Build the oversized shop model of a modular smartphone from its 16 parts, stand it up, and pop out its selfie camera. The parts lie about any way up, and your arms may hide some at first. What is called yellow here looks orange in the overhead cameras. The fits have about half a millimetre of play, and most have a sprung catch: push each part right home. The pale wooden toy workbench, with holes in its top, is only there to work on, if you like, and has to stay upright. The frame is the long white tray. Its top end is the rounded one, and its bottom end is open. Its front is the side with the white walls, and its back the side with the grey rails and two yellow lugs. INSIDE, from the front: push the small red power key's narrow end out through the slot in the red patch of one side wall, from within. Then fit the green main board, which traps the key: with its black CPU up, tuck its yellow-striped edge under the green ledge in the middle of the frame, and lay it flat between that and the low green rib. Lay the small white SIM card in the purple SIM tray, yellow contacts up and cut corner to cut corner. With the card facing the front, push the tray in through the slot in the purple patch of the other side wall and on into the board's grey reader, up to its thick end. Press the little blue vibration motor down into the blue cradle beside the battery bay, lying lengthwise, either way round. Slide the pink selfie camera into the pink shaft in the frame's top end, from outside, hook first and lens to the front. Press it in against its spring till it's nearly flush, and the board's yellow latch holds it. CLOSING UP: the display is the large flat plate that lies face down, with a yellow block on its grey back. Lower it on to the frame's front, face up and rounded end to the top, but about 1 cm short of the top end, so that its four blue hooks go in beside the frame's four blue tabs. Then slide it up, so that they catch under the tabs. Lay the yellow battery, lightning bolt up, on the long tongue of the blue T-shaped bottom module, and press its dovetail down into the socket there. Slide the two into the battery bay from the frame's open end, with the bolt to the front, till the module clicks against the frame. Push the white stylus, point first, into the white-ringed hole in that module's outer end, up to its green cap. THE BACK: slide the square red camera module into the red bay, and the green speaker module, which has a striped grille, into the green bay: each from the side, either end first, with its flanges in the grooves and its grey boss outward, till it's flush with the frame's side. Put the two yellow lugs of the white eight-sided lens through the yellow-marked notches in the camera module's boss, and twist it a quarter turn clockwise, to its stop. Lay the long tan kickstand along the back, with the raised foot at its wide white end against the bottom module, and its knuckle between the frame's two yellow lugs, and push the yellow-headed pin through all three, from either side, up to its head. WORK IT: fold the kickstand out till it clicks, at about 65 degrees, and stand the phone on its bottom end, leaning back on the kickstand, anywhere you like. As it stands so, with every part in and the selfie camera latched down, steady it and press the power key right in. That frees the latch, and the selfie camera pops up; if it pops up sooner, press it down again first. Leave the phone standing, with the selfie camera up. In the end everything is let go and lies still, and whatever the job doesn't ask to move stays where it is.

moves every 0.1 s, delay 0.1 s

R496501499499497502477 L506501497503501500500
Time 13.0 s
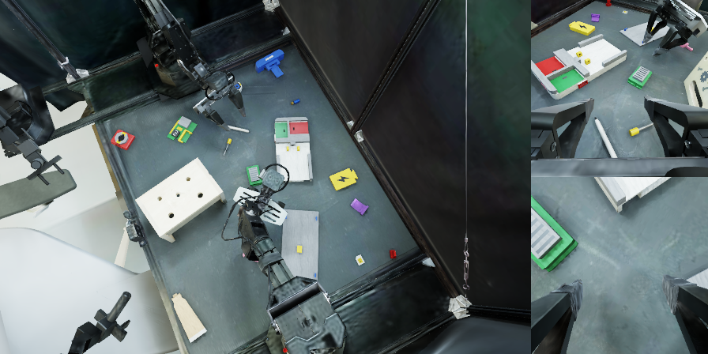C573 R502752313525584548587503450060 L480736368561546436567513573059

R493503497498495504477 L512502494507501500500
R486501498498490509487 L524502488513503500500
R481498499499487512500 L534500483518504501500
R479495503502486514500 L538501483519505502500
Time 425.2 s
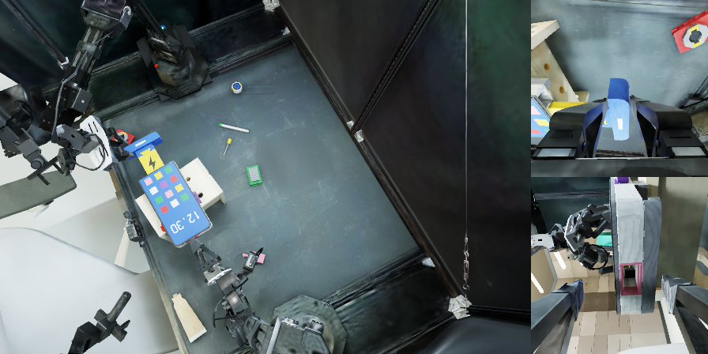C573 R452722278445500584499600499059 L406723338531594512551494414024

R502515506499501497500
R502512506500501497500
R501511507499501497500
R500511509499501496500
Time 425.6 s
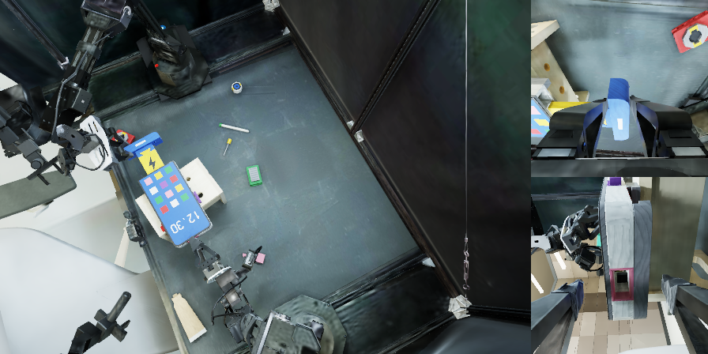C573 R451723279445500584498600499059 L406723338531594512551494414024

R500511509499501496500
R500511508499501496500
R502512505499501496500
R503511504499501496500
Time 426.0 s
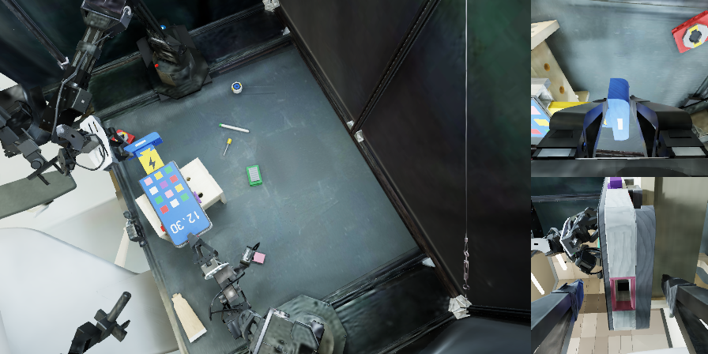C573 R450723281446499584498600499059 L406723338531594512551494414024

R504511503499500496500
R504510502499500496500
R504511502499501496500
R504511501499501496500
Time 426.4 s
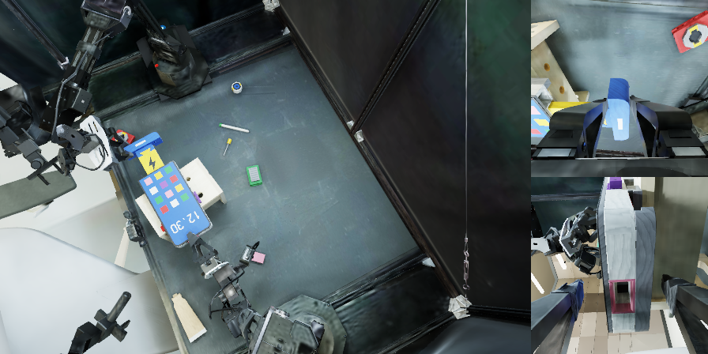C573 R450723282445500584498600499059 L406723338531594512551494414024

R504511501499501496500
R504510501499501497500
R503510501499500496500
R503510501499500496500
R504510501499501496500
R505510502499501496500
R504510501499501496500
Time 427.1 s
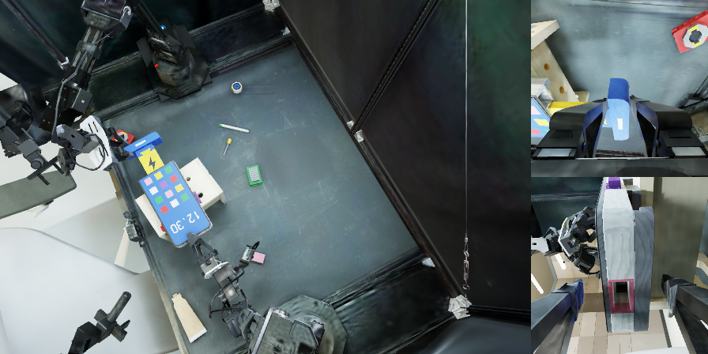C573 R450723282445500584498600499059 L406723338531594512551494414024

R504510501499501497500
R504510501499501497500
R504510501499501497500
R504510501499501496500
R504510501499500496500
R503510501499500496500
R503510501499500497500
R505510501499501496500
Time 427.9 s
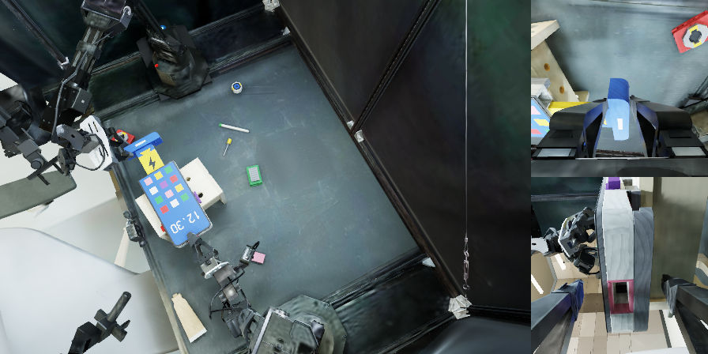C573 R450723282445500584498600499059 L406723338531594512551494414024

R505510502499501496500
R504510501499501497500
R504510501499501497460
R505510502499501497460
R505510502499501497460
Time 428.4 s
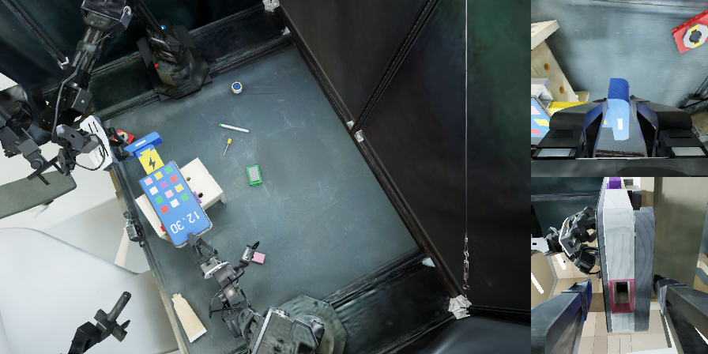C573 R450723282445500584498600499040 L406723338531594512551494414024

R504510501499501496467
R505510502499501496467
R504510501499501497467
R504510501499501497490
R504510501499501496490
R505510502499501496490 L501500499
R504510502499501497490 L502500498
R504509501499501497490 L503500495
R504510501499501497490 L505500493
R504510501499501497490 L506500490
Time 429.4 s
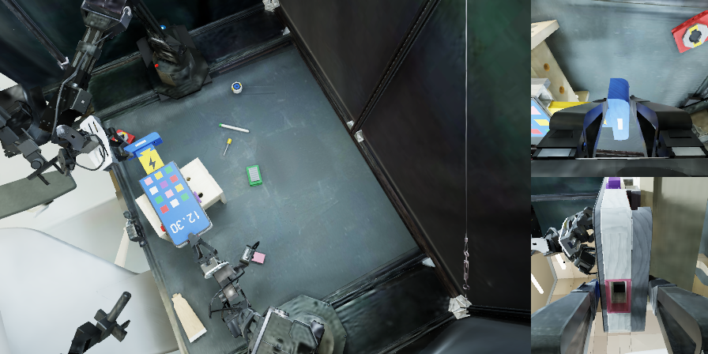C573 R450723282445500584498600499034 L406723338531594512551494414024

R504510501499501497490 L507500489
R504509502499501497490 L508500488
R504510501499501496490 L508500488
R504509501499501497490 L509500487
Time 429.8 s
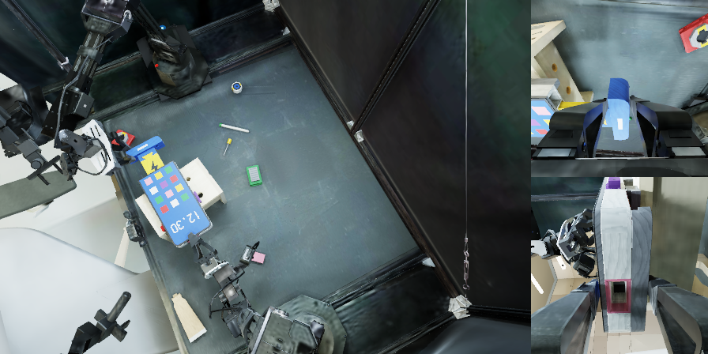C573 R450723282445500584498600499034 L408723335531594512551494414024

R504509501499501497490 L508499487
R504509502499501497490 L509500486
R504510502499501497490 L509499486
R504509502499501497490 L507500489
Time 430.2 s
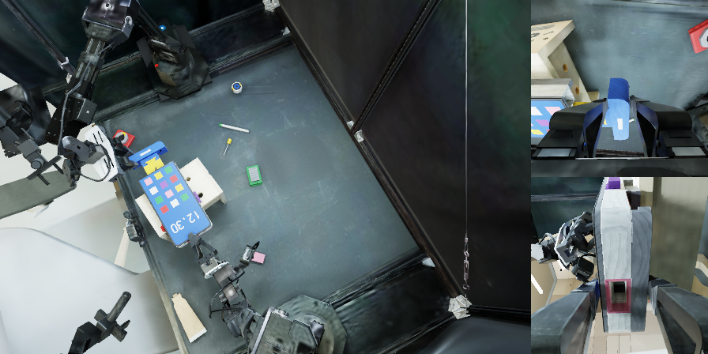C573 R450723282445500584499600499034 L410723331531594512551495414024

R504509501498501497490 L507500490
R503509501499500497490 L508500489
R503509501499500497490 L509500489
R504510501499501497490 L507499490
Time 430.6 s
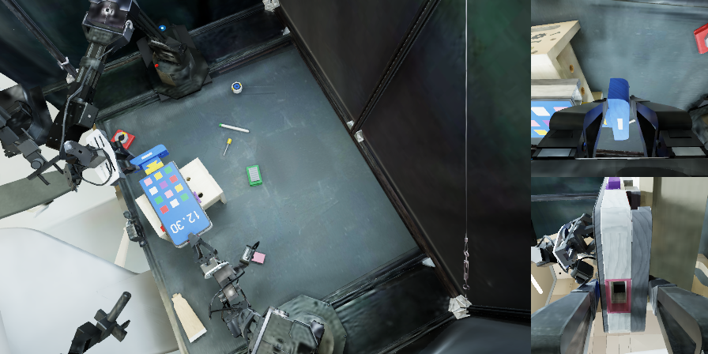C573 R450723282445500584499600499034 L411723329531594513551495414024

R504509501499501497490 L508499490
R504509501499501497490 L509499489
R504509501499501497490 L508500491
R504509501499501497490 L506500493
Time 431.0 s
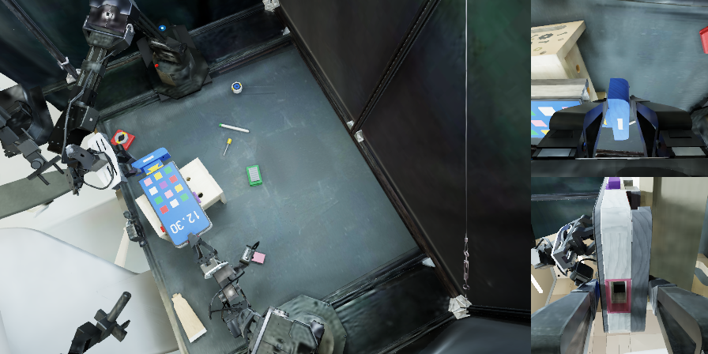C573 R450723282445500584499600499034 L413723327531594513551495414024

R504509501499501497490 L506499495
R505509502499501497490 L505499496
R504509502499501497490 L504499496
R504509502499501497490 L504500496
R504509501499501497490 L505500496
R504509501499501497490 L505500496
R505509502499501497490 L504499496
R504509502499501497490 L504500496
R504509501499501497490 L504499496
R504509501499501497490 L504500497
R504509501499501497490 L504499497
R504509502499501497490 L504500497
R504509502499501497490 L504499497
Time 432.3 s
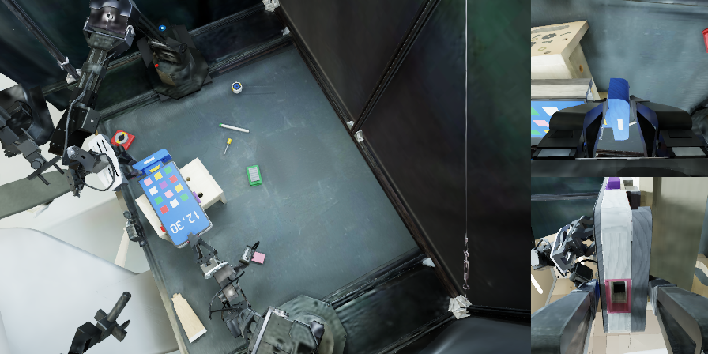C573 R450723282445500584499600499034 L413723326531594513551495414024

R505510502499501497490 L504499497
R504509502499501497490 L503500497
R504509501499501497490 L504499497
R504509502499501497490 L504499497499500500514
R504509501499501497490 L504500497499500499508
R504509501499501497490 L504500497499500500506
R504510501499501497490
R504509502499501497490
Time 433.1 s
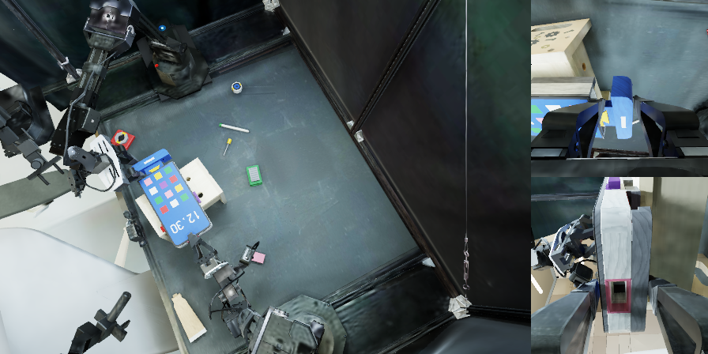C573 R450723282445500584499600499034 L414723325532594512551494414033

R504509502499501497490
R504509502499501497490 L498496500
R504509501499501497490 L497492500
R504509501499501497490 L494485501500499499514
R504509502499501497490 L491481503500499497514
R504509502499501497490 L491486507498496491508
R504509502499501497490 L491492509497495486500
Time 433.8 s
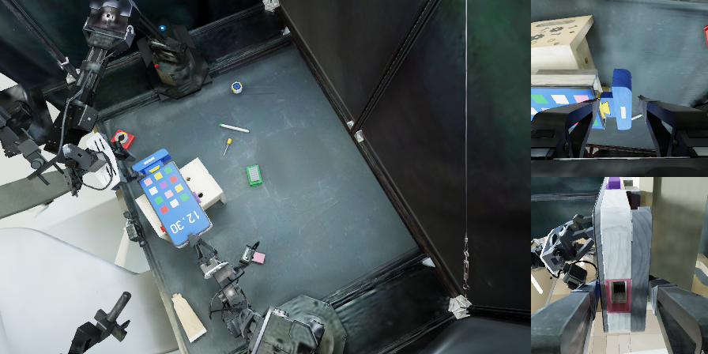C573 R450723282445500584499600499034 L414719325534593512553492416045

R504509501499501497490 L492496511495494482500
R504509501499501497490 L494500513494494480500
R504509502499501497490 L496502513492496480500
R504509502499501497490 L497502514491497480500
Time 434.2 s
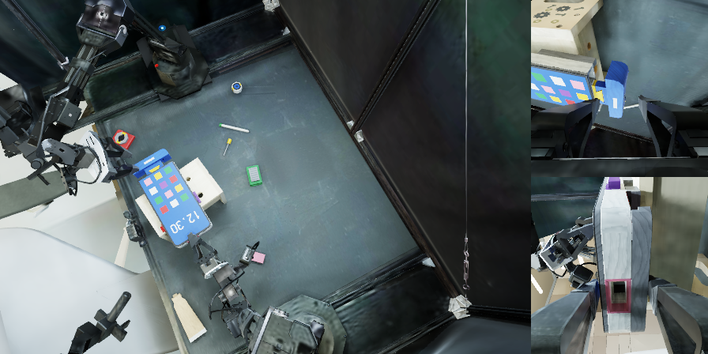C573 R450723282445500584499600499034 L413717328552585509557474422045

R504509502499501497490 L497501511491498483500
R504509501499501497490 L497499509492500486500
R504509501499501497490 L499497507492501489500
R504510501499501497490 L499498508492501490500
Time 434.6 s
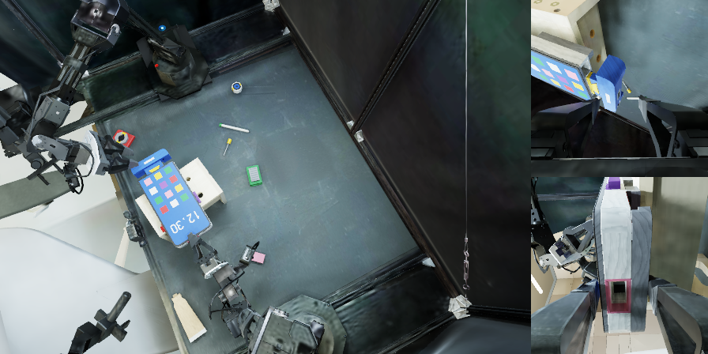C573 R450723282445500584499600499034 L412718331567574503552456427045

R504509501499501497490 L498498509489502487500
R504509502499501497490 L498498510486503485500
R504509502499501497490 L497498510485505484500
R504509502499501497490 L498497509484506485500
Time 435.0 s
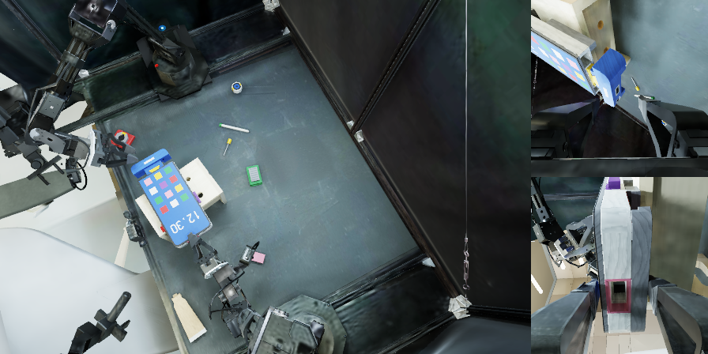C573 R450723282445500584499600499034 L412718334578563493543439433045

R504509501499501497490 L499498508484508485500
R504509501499501497490 L500499508483509486500
R504509502499501497490 L499499508483511488500
R505510502499501497490 L499498507483512488500
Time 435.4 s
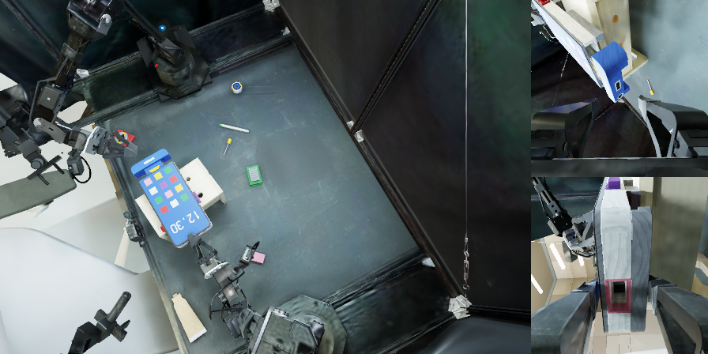C573 R450723282445500584499600499034 L413718336585546476527421445045

R504509502499501497490 L500499506483513489500
R504510501499501497490 L500500506483514490500
R504510501499501497490 L501500505484515492500
R504509501499501497490 L500500505484516493500
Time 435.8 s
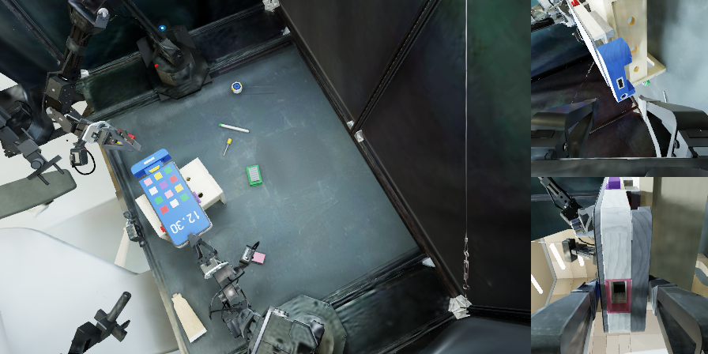C573 R450723282445500584499600499034 L413718338585528456510409460045

R504509502499501497490 L500501504485516494500
R504509501499501497490 L501502504485517495500
R505510502499501497490 L502503504486517496500
R503509501499500497490 L501503504486518498500
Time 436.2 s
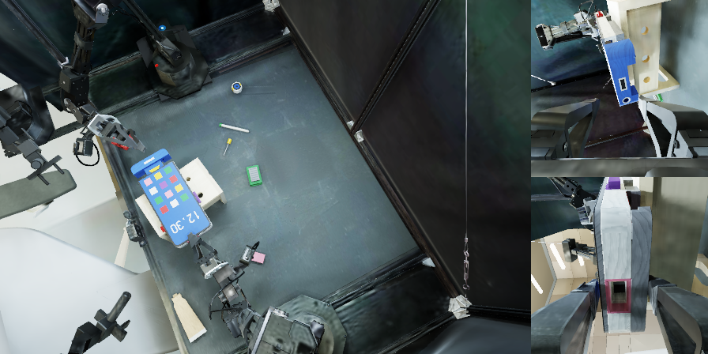C573 R450723282445500584499600499034 L414718339576514437499403478045

R504509502499501497490 L501503504487518500500
R504509502499501497490 L502504504487519502500
R504509501499501497490 L502504501490517503500
R504509501499501497490 L504504499492515504500
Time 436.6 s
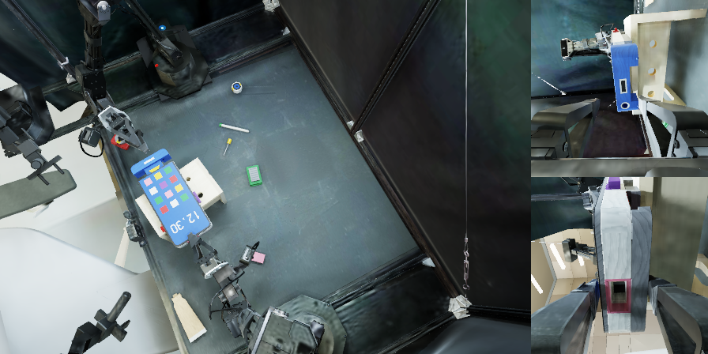C573 R450723282445500584499600499034 L414719340562503421499400495045

R504509502499501497490 L509504493496509502500
R504509502499501497490 L512503490498504500500
R504510502499501497490 L511502490
R504510501499501497490 L509502492
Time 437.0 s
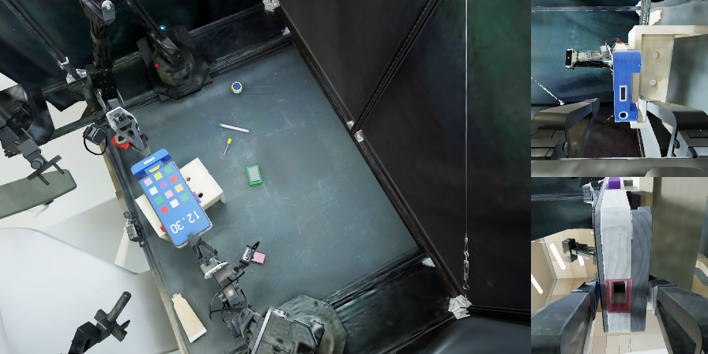C573 R450723282445500584499600499034 L417720336553500415502400501045

R504509501499501497490 L507503493
R504509502499501497490 L506502494
R504509502499501497490 L505503494
R504509502499501497490 L504503494
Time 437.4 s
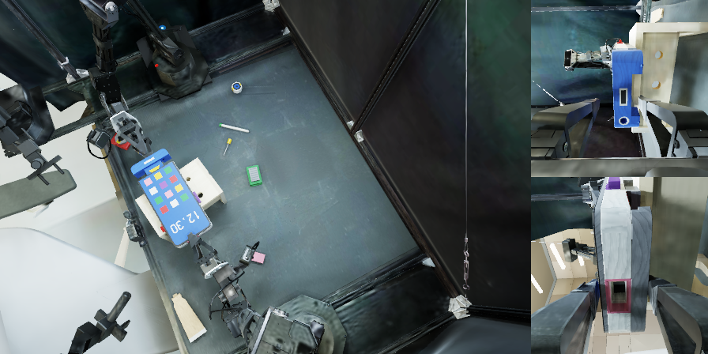C573 R450723282445500584499600499034 L419720334553500415501400500045

R504509502499501497490 L504503494
R504509501499501497490 L504502496
R504509501499501497490 L502502498
R504509501499501497490 L501502499
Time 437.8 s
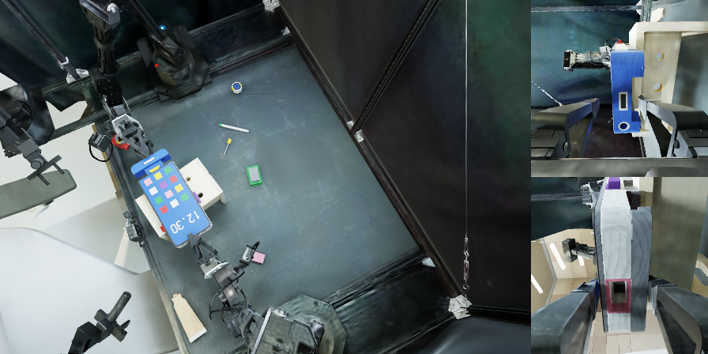C573 R450723282445500584499600499034 L420720332553500415501400500045

R504509502499501497490 L500502500
R504509502499501497490 L501502500
R505509502499501497490 L500502500
R504509501499501497490 L501502501
R504509501499501497490 L501502501
R504509501499501497490 L500502501
R504509502499501497490 L501503501
R505509502499501497490 L501503501
R504509502499501497490 L500502501
R504509502499501497490 L501502501
R504509502499501497490 L500502501
R504509502499501497490 L500503502
R504509502499501497490 L500502501
R504509502499501497490 L500502502
R504510501498501497490 L500502501
R504510502498501497490 L500502501
R504509501499501497490 L500502501
R504510501499501497490 L500502502
R504509502499501497490 L500502502
R505509502499501497490 L500504501
R505510502499501497490 L500505501
R504509502499501497490 L500505502
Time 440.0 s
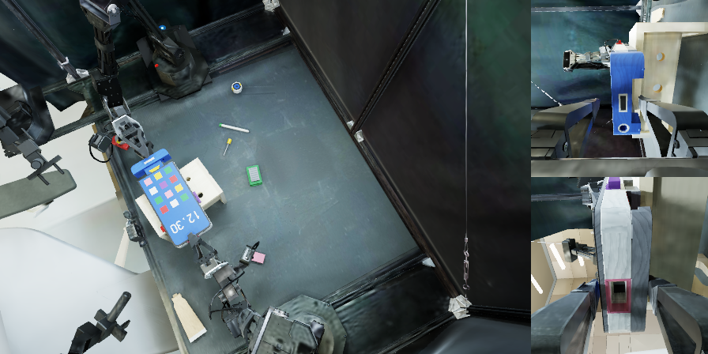C573 R450723282445500584499600499034 L421720331553501415501400500045

R504509501499501497490 L500503501
R505510502499501497490 L500502501499500500460
R504509501499501497490 L501501501499500500460
R504509501499501497490 L500502502500500500469
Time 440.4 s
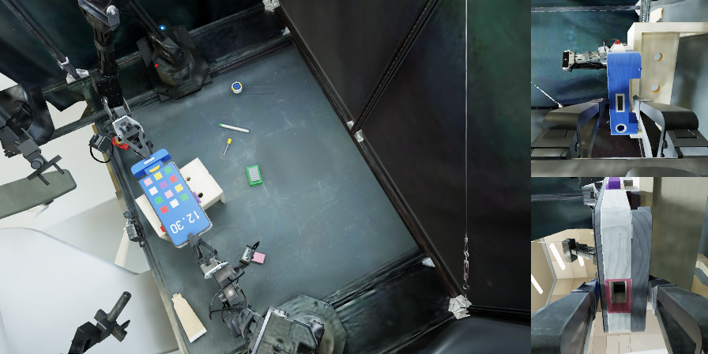C573 R450723282445500584499600499034 L421721331553501415501400500027

R504509501499501497490 L501501502500500500479
R505510502499501497490 L500501501500500500479
R504509502499501497490 L500501501500500500478
R504509501499501497490 L501501500
R504510501499501497490 L502502499
R504509501499501497490 L503502497
R504509502499501497490 L503502496
R503509501499500497490 L505502495
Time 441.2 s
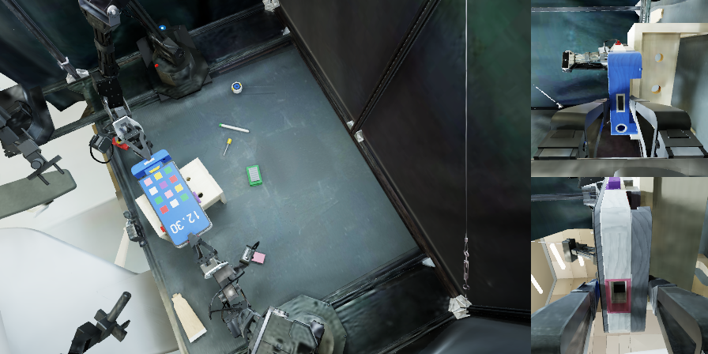C573 R450723282445500584499600499034 L421721330552501415502400500023

R504509502499501497490 L504502495
R504510501499501497490 L505502494
R504510502499501497490 L506503494
R504509501499501497490 L504502494
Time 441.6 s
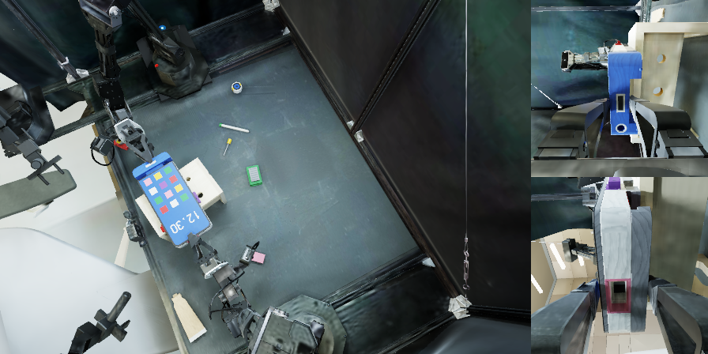C573 R450723282445500584499600500034 L422721328552501415502400500023

R504509501499501497490 L505502495
R504509502499501497490 L505503496
R504509502499501497490 L503503496
R504509502499501497490 L504503497
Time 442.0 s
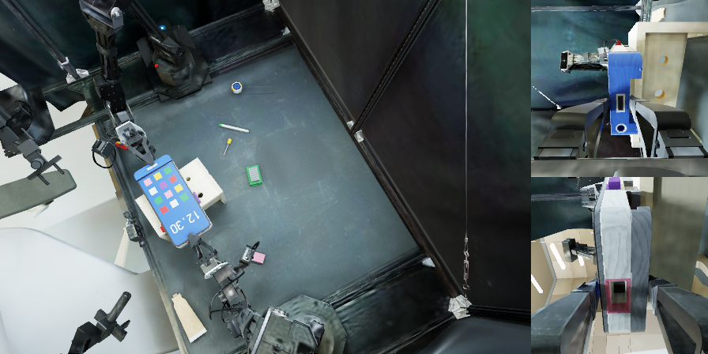C573 R450723282445500584499600500034 L423721327552501415502400500023

R504509501499501497490 L503503498
R505509502499501497490 L503503498
R504509502499501497490 L503503498
R504509502499501497490 L503502499
R504510501499501497490 L502503498
R504509502499501497490 L503503499
R504509502499501497490 L503502499
R504509502499501497490 L503503499
R505509502498501497490 L503503499
R504509502498501497490 L503503499
R504510502498501497490 L503503499
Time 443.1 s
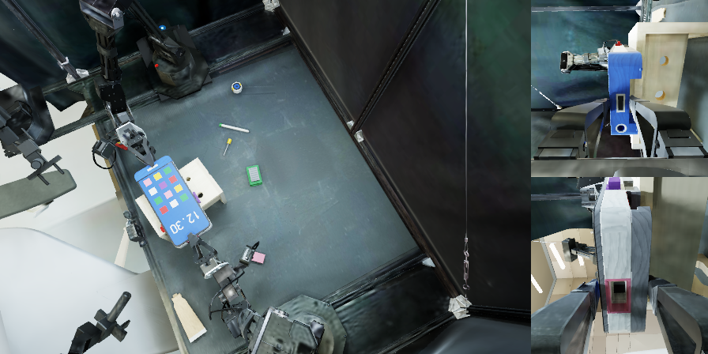C573 R450723282445500584499600499034 L423721326552501415502400500023

R505510502499501497490 L504502499
R504510502499501497490 L503503499
R505510502499501497490 L503502499
R505510502499501497490 L503502499
R505510502499501497490 L503502499
R505509502499501497490 L503503499
R505509502499501498490 L504502499
R505510502499501497490 L503503499
R505505502499501497490 L503499498
R505501502499501497490 L504494498
R504494502 L504487498
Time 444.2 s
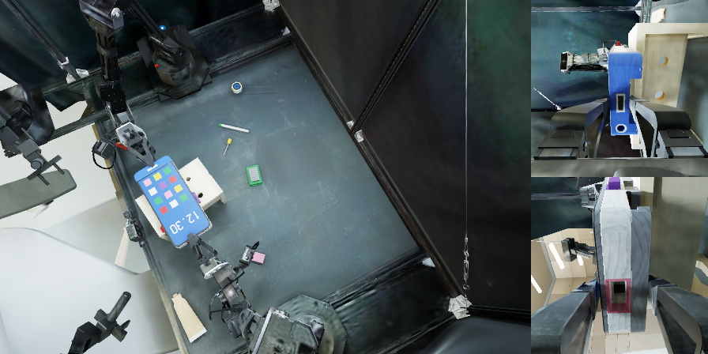C573 R450723282445500583500600499034 L423721326552501415502400500023

R504487502 L504481499
R503487502503502492490 L504481500503499493490
R503489503508502485490 L504483501507499486490
R502490503510501481490 L503485501509499482490
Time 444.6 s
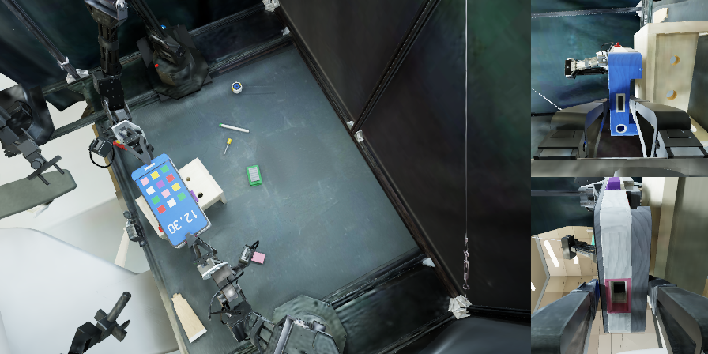C573 R450718281445501583506600503034 L423716325551502414496400495023

R502490504511501481490 L503485501509498482490
R502492504511501481490 L501487502510499482490
R502493505511501481490 L501487502510499482490
R502493506511501481490 L502489503510499482490
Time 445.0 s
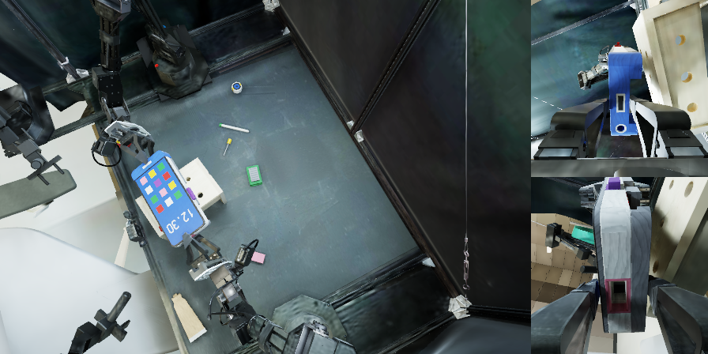C573 R450714282446502584529594517034 L423712325552502414472406481023

R502494506511501481490 L502489503510499482490
R503494506512501481490 L502490503510500482490
R503494507512501480490 L502491504510500482490
R504496508512501480490 L502493505511500482490
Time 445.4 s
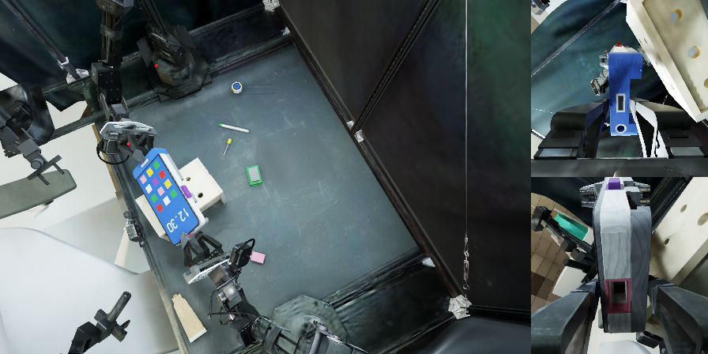C573 R451712283446501584550581531034 L423709326552502414451419469023

R504497509511501481490 L503495505511499481490
R504499509511501480490 L504497506511499481490
R504499509512501480490 L504498506511500481490
R505499509512501481490 L504497506511500481490
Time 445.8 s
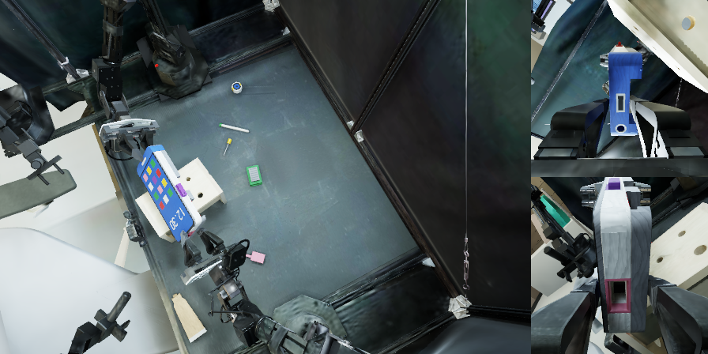C573 R453710284446501584567561542034 L423707327552502415434438458023

R505499509512501481490 L503498506512500481490
R505499510512501481490 L504499506512500481490
R505500510512501480490 L504500506511499481490
R505501510512501480490 L504501506512500481490
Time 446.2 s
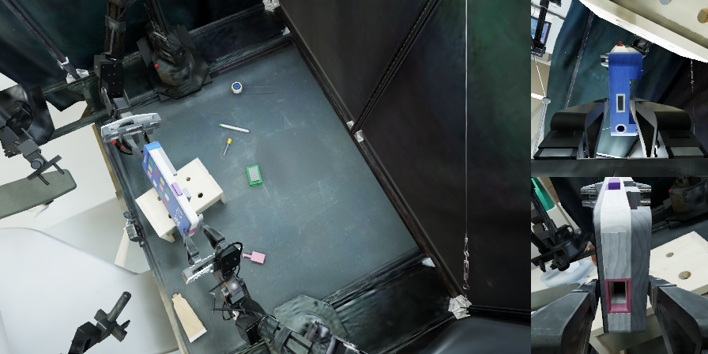C573 R455709286446501584578537550034 L424706328553503415422462451023

R505502510512501480490 L504501507512500481490
R505500510512501481490 L504501507512500481490
R504501510512501481490 L504502506511500481490
R505503509512501481490 L504503506511500480490
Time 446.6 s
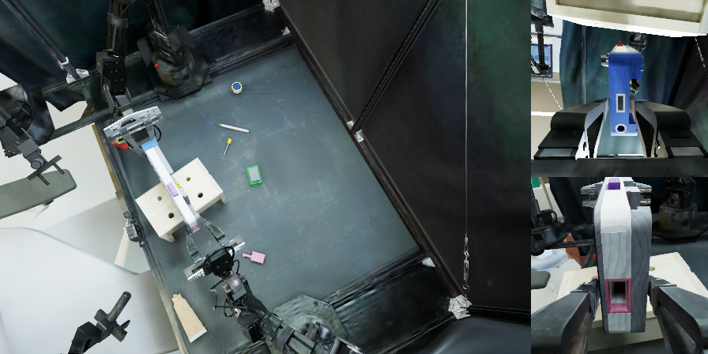C573 R457708289446500584584509554034 L425707330553503415416489447023

R504503510512501481490 L504503507512500480490
R505504510512500480490 L504503507512500480490
R505506510512500480490 L505505507512499480490
R504506509512500480490 L505505506512499480490
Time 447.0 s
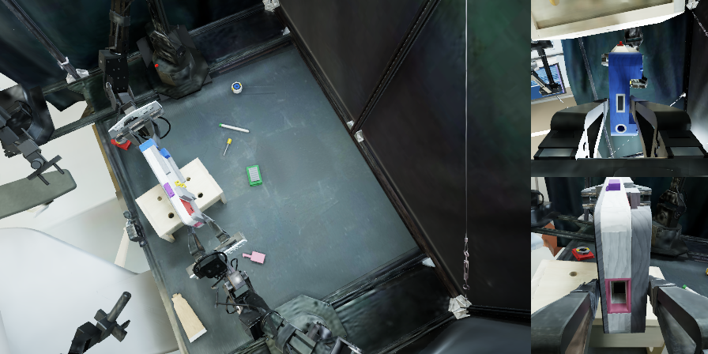C573 R458708291445499584582481554034 L427707332554503416417517447023

R505507509512501480490 L505505506513500481490
R505509509512501480490 L506507506513500481490
R505510509512501480490 L506508506513499481490
R506511510512501480490 L506509506513499480490
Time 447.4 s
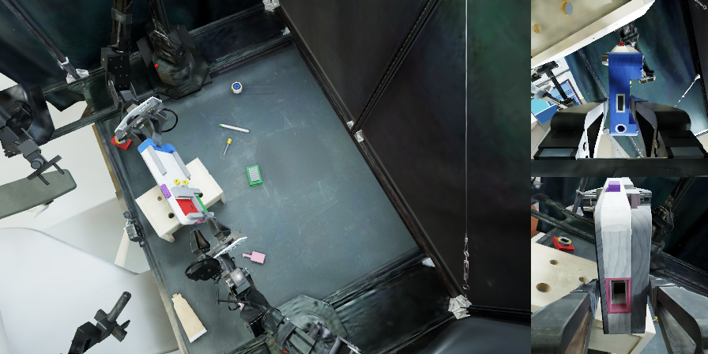C573 R460707293444498583574454549034 L428708334554503416424544453023

R507511510512501480490 L507509506513499480490
R507512509512502480490 L507509506513499480490
R507513509512502480490 L507510506513499480490
R508515509512502480490 L508511506513499480490
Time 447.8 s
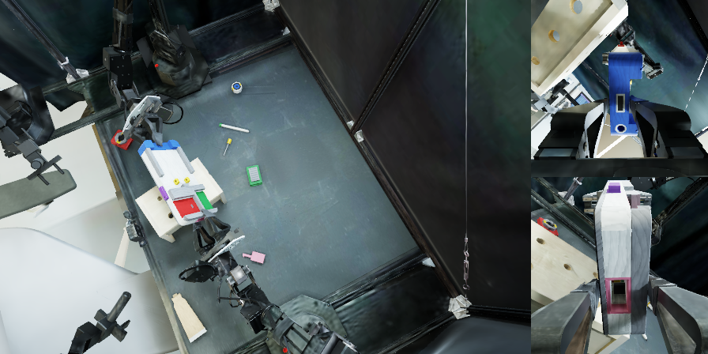C573 R460708294443498582560431540034 L429710335555504416437567462023

R509516509512502480490 L508513506513499480490
R509517508512502480490 L507513505513499480490
R508516509512502480490 L508514505513499480490
R509517509512503480490 L507514505513499480490
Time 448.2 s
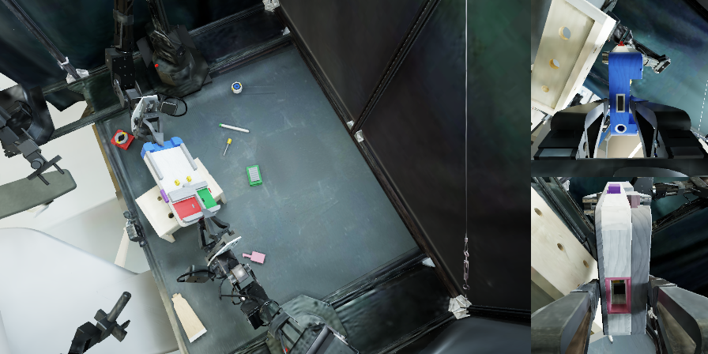C573 R461711296442497581542413527034 L430713337555504417455585474023

R508518508512503480490 L507514504513499480490
R508518507512502481490 L508515504513498480490
R509518507512502481490 L507516504513499480490
R508518507512503481490 L508515504513499479490
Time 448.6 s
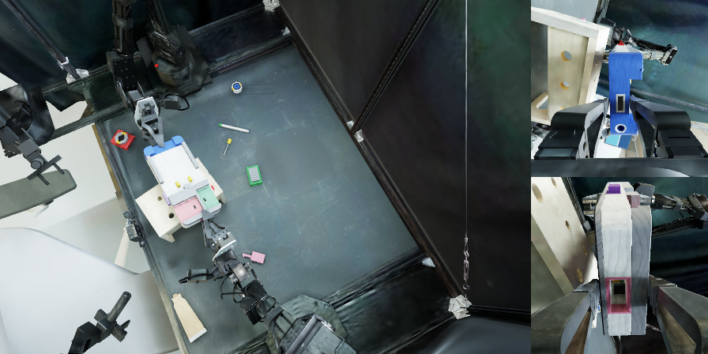C573 R462714297441497581520403512034 L431717338555504417476596488023

R507518506512503481490 L508515503513499479490
R507518505507503488490 L507516503509498486490
R507517505503502495490 L507515503504498493490
R507513505501502498490 L507512503502498496490
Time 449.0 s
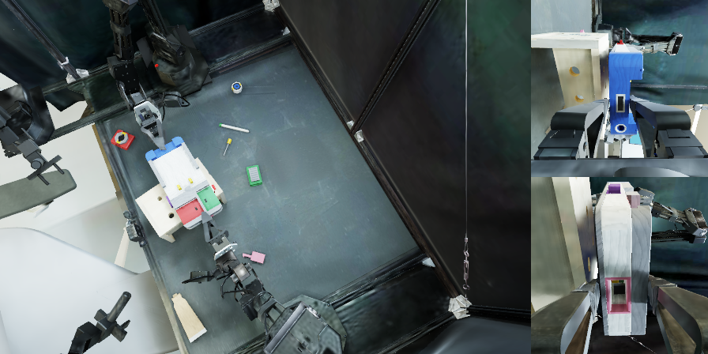C573 R462718297441498581502400499034 L432721338556503417494600500023

R507512506 L507509503501498497490
R507512506 L507509503501498498490
R507512505 L507509503
R507511505 L507508503
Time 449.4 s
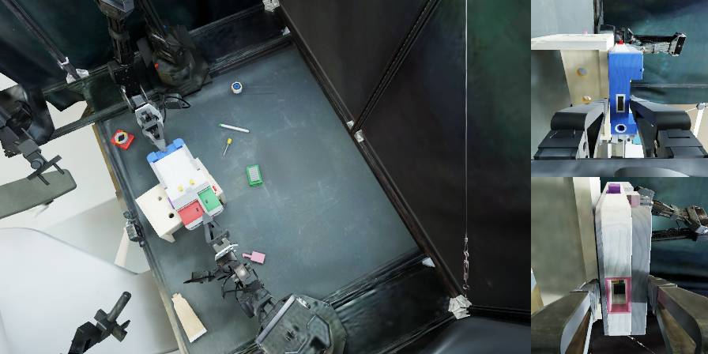C573 R462721297441498581501400498034 L432724338556504417495600501023

R507509506 L507507503
R507509505 L507507503
R507510505499503499490 L507507503
R507509506499503499490 L507507503502498498490
